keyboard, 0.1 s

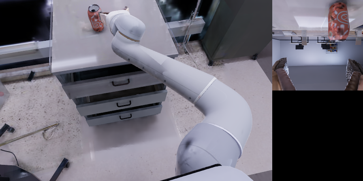R -96 498 658, -27 35 90, -96 0 -29, 100. Camera 672, 0 87 49, 100 0 0

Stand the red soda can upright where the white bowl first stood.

esc
